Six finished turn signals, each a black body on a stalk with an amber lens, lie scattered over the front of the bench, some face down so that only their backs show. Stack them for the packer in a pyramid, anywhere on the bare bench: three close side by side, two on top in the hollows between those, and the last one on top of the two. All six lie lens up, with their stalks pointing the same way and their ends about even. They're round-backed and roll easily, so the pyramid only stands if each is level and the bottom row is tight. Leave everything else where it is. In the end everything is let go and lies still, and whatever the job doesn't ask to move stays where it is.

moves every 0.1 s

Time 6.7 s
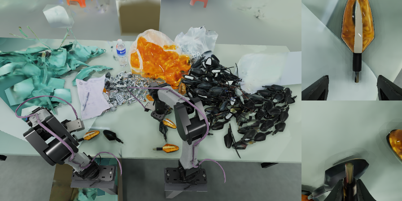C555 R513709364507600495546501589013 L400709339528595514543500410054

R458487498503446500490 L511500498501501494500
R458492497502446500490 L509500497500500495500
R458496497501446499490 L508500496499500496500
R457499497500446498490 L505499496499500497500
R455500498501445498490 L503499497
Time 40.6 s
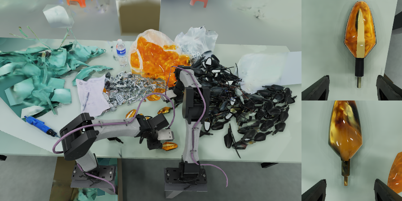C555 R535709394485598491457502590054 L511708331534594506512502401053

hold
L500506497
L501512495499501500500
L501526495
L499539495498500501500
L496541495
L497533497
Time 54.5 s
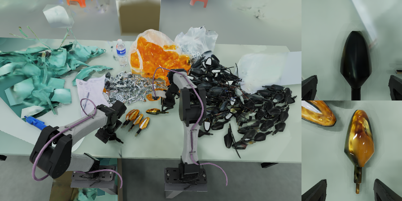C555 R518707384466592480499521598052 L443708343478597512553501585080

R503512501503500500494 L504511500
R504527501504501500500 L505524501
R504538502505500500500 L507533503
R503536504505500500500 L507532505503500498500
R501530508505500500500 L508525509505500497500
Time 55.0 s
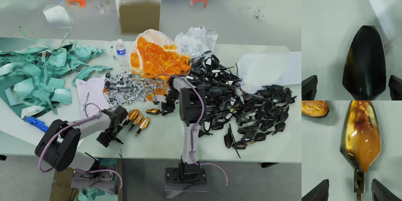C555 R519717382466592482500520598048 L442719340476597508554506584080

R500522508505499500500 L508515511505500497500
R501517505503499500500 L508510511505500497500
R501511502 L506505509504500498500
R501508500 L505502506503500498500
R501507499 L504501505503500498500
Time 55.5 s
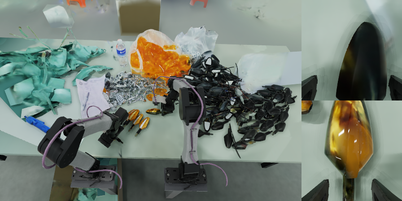C555 R519720384466593485500517599048 L444722342477597510554503584080

R501507498 L503501504
R501507497 L503501504
R501507497 L503500504
R501506497 L503499504
R501503499 L502499502
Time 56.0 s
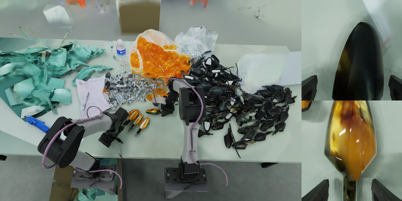C555 R519722384466593484500517599048 L444722342478597512554502584080

L502499501
hold
hold
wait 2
L500492500
L500485500
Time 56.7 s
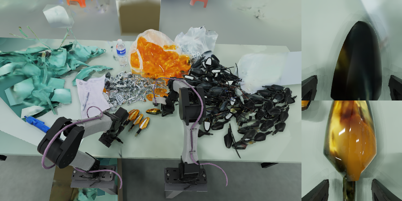C555 R519722384466593484499516599048 L444722343479597513554501584080

L500470500
L500459500
L499462499
L497471495497500502500
L495486491495500503500
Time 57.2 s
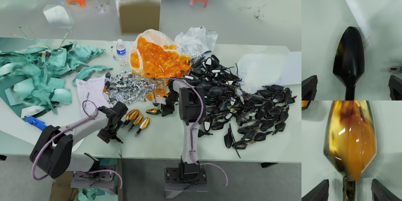C555 R519722384466593484499516599048 L445710344480597515554497584080

L495493493495500503500
L497496496497500502500
L499496499
L500496501
L501496501
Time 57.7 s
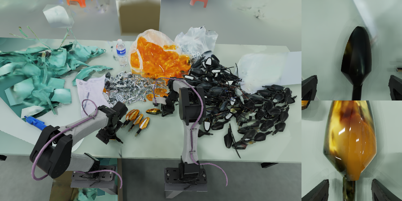C555 R520722384466593484499516599048 L444709342479597513554501584080

L501497501
hold
hold
hold
hold
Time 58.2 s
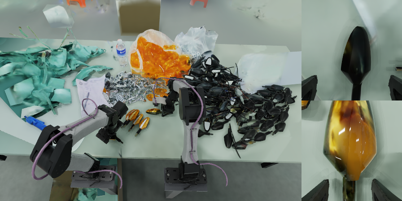C555 R520722384466593484499516599048 L444708342478597512554502584080

hold
hold
L504502498498501501460
L509504496495502502460
L519511491489504506466
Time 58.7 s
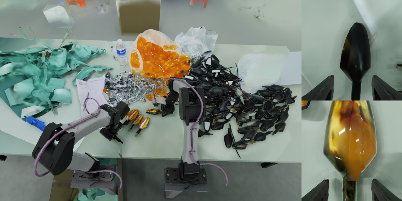C555 R520722384466593484499516599048 L446709342477597509555505583039

L526516486485505509487
L525518483484504510494
L519517482486502509500
L508514485491499506500
L500513488494498503500
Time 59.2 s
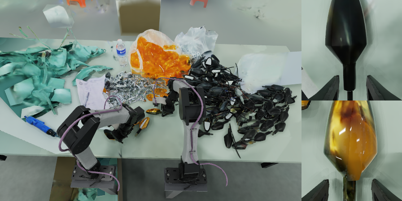C555 R520722384466593484499517599048 L455716339465594497560524577030

L495511491496497501500
L494511492496498500500
L495510492496498500500
L496508492497499500500
L496506493497499500500
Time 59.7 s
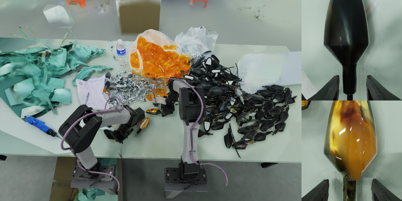C555 R520722384466593484499517599048 L455717338465594497559525577030

L496506493497499500500
L496505492497499500500
L496505492497499500500
L496504493497499500500
L498503496
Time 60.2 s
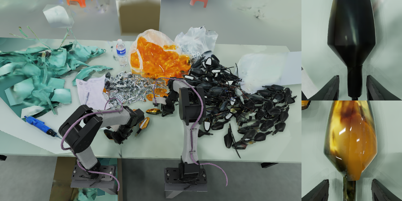C555 R520722384466593484499517599048 L454719337464593495559527576030

hold
hold
L500500500500500500470
L499500500500500500470
L499500500500500500484
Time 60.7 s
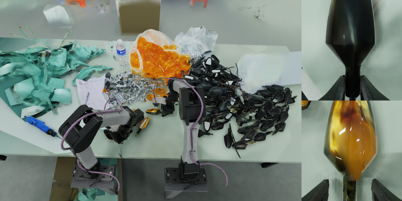C555 R520722384466593484499517599048 L454719336465594494558527577016

L499500500500500501484
L499494500500500501484
L499489500
L499488500504500498490
L499487500508500495490
L500488501518500488490
L500491502527500482490
L502493505528499481490
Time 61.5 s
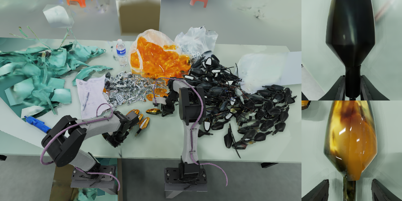C555 R520722384466593484499517599048 L452717334474596504560513579016

L507493511528499482490
L510497515520499488490
L510500515514499493490
L508501514509499497490
L507501512508500498490
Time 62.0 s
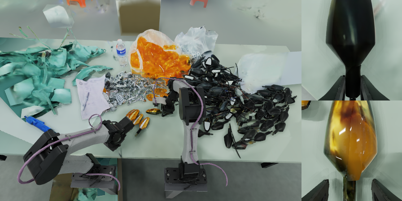C555 R520722384466593484499517599048 L453718334488597523559489580016

L506501510507500499490
L505501509506500499490
L505500509505500499490
L504500508505500499490
L504500507505501499490
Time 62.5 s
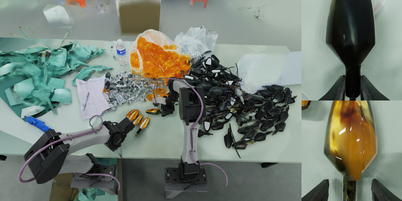C555 R520722384466593484499517599048 L453719334487596524559488580016

L504499507505501499490
L504500507504501499514
L503500507504500499514
L504493505504501499513
L504486502503501499500
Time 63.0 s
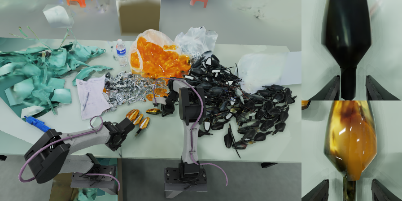C555 R520722384466593484499517599048 L453719335488596526559486580028

L504478499
L504472498
L496472505499500503500
L486475512496500506500
L476481518492500509540
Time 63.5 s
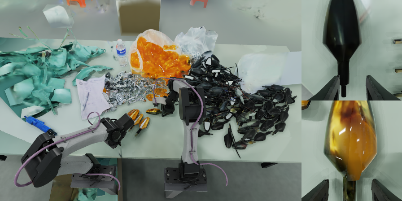C555 R520722384466593484499517599048 L452712337487596525557487581038

L471485521489502510540
L477489516489504508540
L485492511491506505521
L494493504494507503512
L499494501496506501500
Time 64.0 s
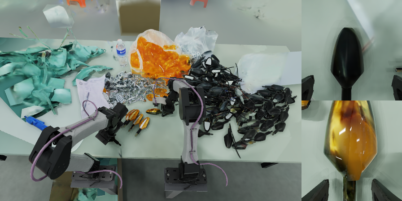C555 R520722384466593484499517599048 L444710343478596516558500582088

L502494500498504500500
L503494501498503499500
L503494501
L503494502
L502495501
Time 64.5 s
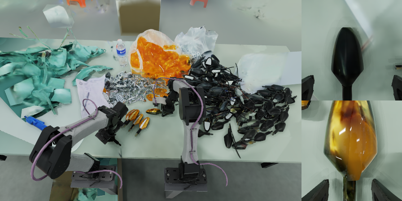C555 R520722384466593484499517599048 L444709343479597515560501580088

L501497500
hold
hold
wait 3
L497506498
L495512496
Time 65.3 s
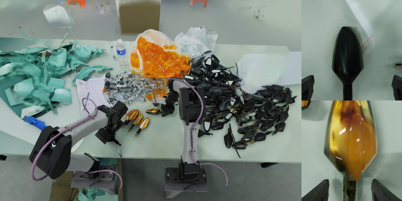C555 R520722384466593484499517599048 L444709343479597514560502580088

L494523494
L494531493
L497530497
L500526501503500498500
L502521504503500498500
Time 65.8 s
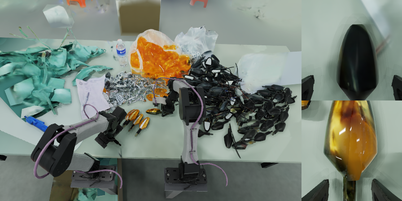C555 R520722384466593484499517599048 L442718340478597512560503580088

L502517503503500498500
L501514502
L500511501
L500508500
L499507499
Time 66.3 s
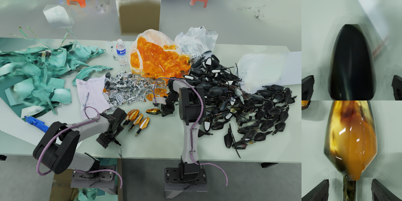C555 R520722384466593484499517599048 L443721342480597515560500580088

L499506497
L498506496
L498506496
L498504497
L500502499
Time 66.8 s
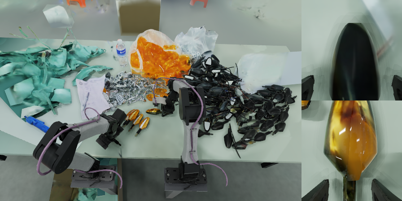C555 R520722384466593484499517599048 L443722341480597514560501580088

hold
hold
hold
hold
R500500500500500500460 L500500499500500500460
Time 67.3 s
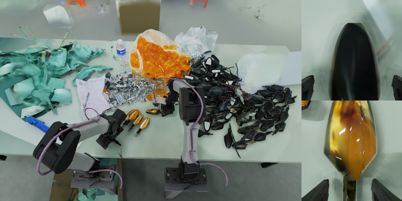C555 R520722384466593484499517599038 L443722341480597515560500580079

R500501500500500500460 L500500499500500500460
R500501500500500500472 L500500500500500500460
R500500500500500500486 L500500500500500500460
R500500500500500500486 L500500500500500500460
R500500500500500500486 L500500500500500500460
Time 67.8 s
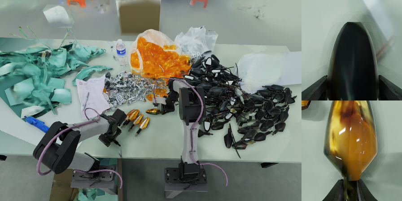C555 R520722384466593484500517599015 L443722341480597515560500580053

R500493500 L500493500
R500486500 L500486500
R498474498499504498490 L497475502499499498490
R496464497498507496490 L495465505499498496490
R488458490493518490490 L481457514499496488490
R481456484489528484490 L468456517498495481490
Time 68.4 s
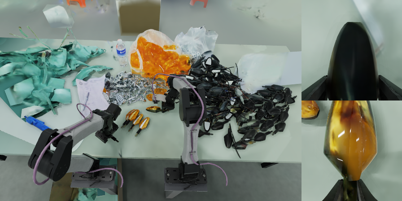C555 R518714383470594484510520597015 L438713344486598513554496584053

R474462476487537478490 L457459520502498476490
R473468472486544475490 L459462522508505474490
R476475471489550472490 L468469521515512477490
R479477474493553470490 L477472523520517482490
R479479475499555470490 L488477521520518488490
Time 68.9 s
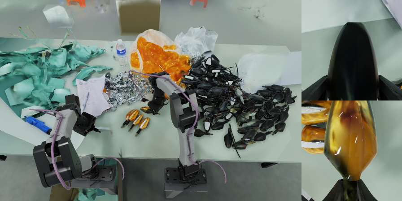C555 R505706372492597479560521577015 L419704348511597521543476587053

R479480477504556470490 L495478521518516493490
R479481478511556472490 L499481520515512496490
R478483480515556473490 L500483518512508498490
R478484482521556476490 L499485516510505500490
R478486483525556478490 L498486514508503500490
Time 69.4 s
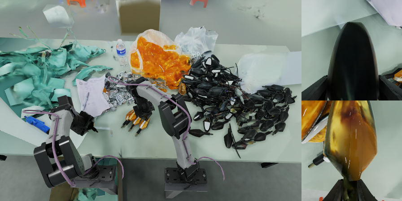C555 R494703362514598485593492535015 L419702350520594527550467580053

R477488485530556481490 L497487514508502501490
R477489486534555484490 L497487514508501501490
R479492491534550489490 L497489512507501501490
R481496494534546492490 L498492508505500501490
R487503502528536495490 L499495504
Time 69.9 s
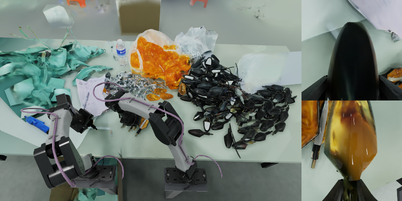C555 R482701351530595506591473469015 L418699353519593533552462577053

R490510507523527496490 L500498501
R494516513516517497490
R496519513511510497490
R499514512508505497490
R501509510507503497490
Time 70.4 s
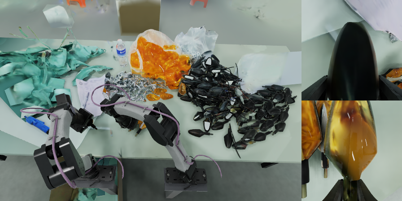C555 R479705352532594511584478450015 L418699354519592534552461576053

R503506508506501496490
R505505507505500496490
R505505506504500495490
R505505506504500495490
R504504505504500496490
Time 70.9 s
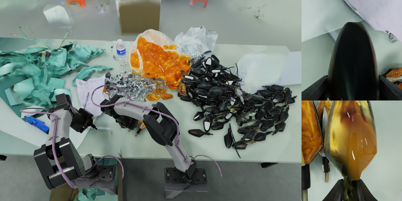C555 R479706354533593514583478448015 L418699354519592534552461576053

R502502504503500498490
R501500502
hold
hold
hold
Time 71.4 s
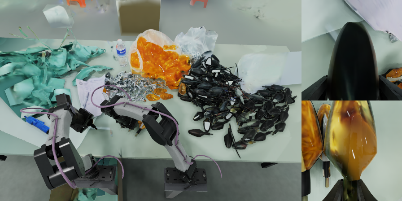C555 R479706355535592516582478448015 L418699354519592534552461576053

hold
R499506498500499499490
R499512497501499498490
R498515498
R499515500
R499510502
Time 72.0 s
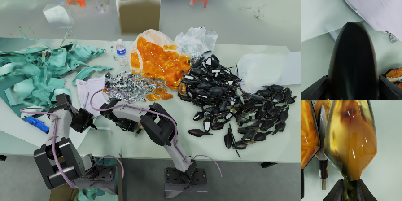C555 R479710353536592517583477449015 L418699354519592534551461577053

R499504502
R499502502
hold
hold
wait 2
R500502501 L504499505503499497490
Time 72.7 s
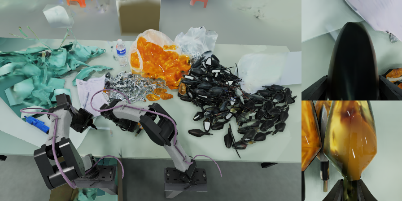C555 R479711354536592518583477448015 L418699354519592534551461577053

R499504501 L508497510506498495490
R499504502 L521490524515496487490
R498504502 L532484536522494480490
R499502502 L543478548528495472490
L547472557531497466490
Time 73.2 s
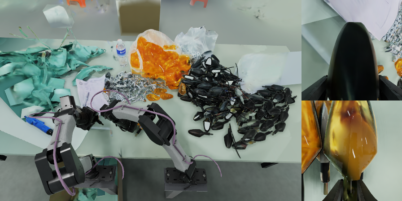C555 R479713354536592517583477449015 L427698362531580551538440571053

L549467563531502462490
L550462566531506460490
L551459566528513460490
L552455563527518460490
R499499500500500500516 L546453556524521466490
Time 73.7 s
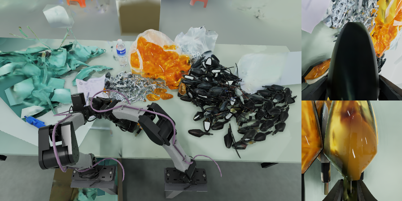C555 R479713354536592518583477448015 L445695383564544563506415553053

R499499500500500500516 L541451548522522471490
R499492500500500500514 L530450537521519479490
R498485499 L523455526519516486490
R497476499499501502500 L514467512514511492490
R497470499499502504500 L509477506510508495490
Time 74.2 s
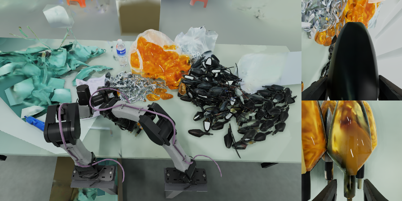C555 R478710355536592518583478448030 L454685395580519557493409540053

R499467503497508514506 L506484503507506497490
R499464507495514524506 L504489503506505498490
R498461514495520537500 L503491503505504499490
R494462519496522546500 L503492504505504500490
R488468519497519553500 L502493503504503500490
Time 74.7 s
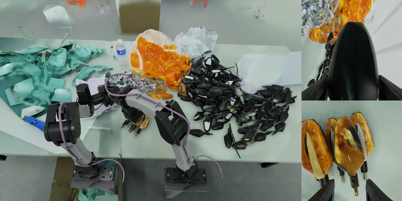C555 R481699361510599510573500431035 L455683396582515555492407537053

R480472521499516557500 L502495502504502500490
R474472526504510560500 L501498500
R470468531509507562500
R468462536515500563500
R466455540521495564500
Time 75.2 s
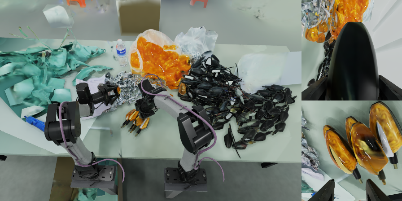C555 R483697370453587515543538418035 L455681396583513554493406534053

R466449542526488562500
R467444541531482560500
R468439540537474555500
R471441536540469551500
R473446525540466542500
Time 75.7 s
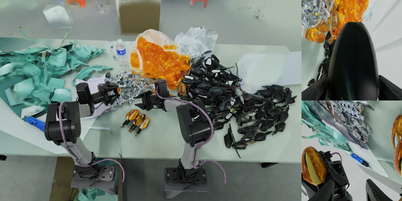C555 R476691387411539523516574435035 L455681396583513554493406534053

R476447514539465535500
R475446503535469526500
R476448496530474519500
R479458488522481513500
R481470486516486508500
